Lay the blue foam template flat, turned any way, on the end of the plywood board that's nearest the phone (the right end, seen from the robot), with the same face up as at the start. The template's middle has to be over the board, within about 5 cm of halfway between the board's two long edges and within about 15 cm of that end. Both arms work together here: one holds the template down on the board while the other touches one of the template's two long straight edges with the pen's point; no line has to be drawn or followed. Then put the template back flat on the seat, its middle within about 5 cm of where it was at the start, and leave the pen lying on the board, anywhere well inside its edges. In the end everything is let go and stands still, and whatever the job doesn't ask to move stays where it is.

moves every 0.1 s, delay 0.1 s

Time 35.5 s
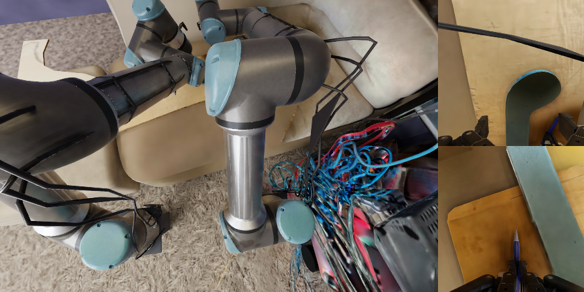C573 R517678416524597503509500400007 L491658386537591516459500591088

R499504500
R499503500
R499502500
R499502500
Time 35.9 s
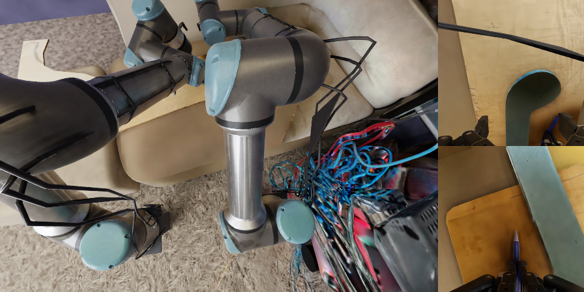C573 R517678416524597502509500400007 L491658386537591516459500591088

hold
hold
hold
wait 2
R500498500500500500522
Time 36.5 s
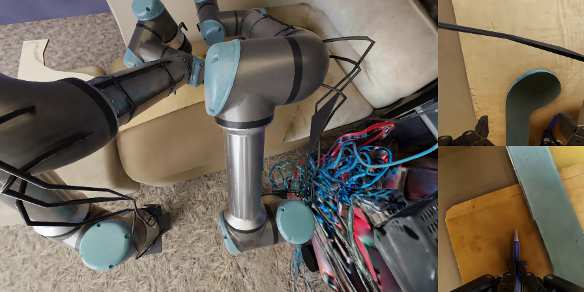C573 R516679416524597502510500400007 L491658386537591516459500591088

R500497500500500500522
R500496500500500500522
R500496500500500500522
R500488500500500500513
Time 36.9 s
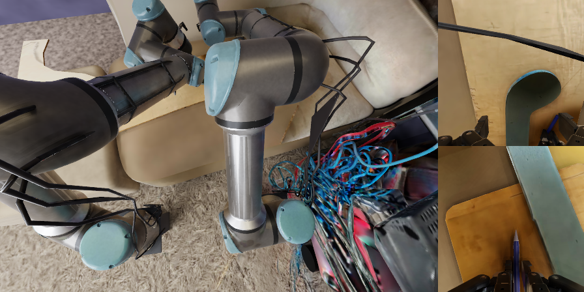C573 R516679416524597502510500400022 L491658386537591516459500591088

R500480500
R509468498499494505540
R518458496499488510540
R518464496499488510540
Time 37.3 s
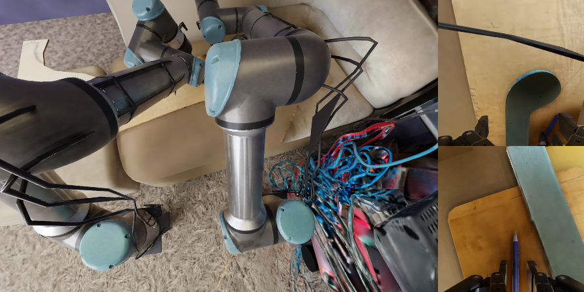C573 R517675416523597502511500401029 L491658386537591516459500591088

R516474495499490508540
R510483497500494505540
R505490498500497502526
R503494499500499501514
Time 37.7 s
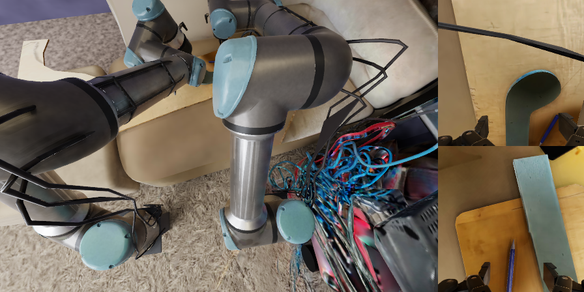C573 R520669415516599503520500402069 L491658386537591516459500591088

R502496500500500501514
R501497500
R501497500
R501497500
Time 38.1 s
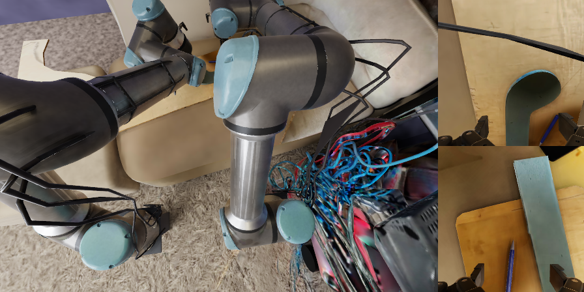C573 R520668415516599503520500402083 L491658386537591516459500591088

R501497500
R501497500
R501497500
R501498500
hold
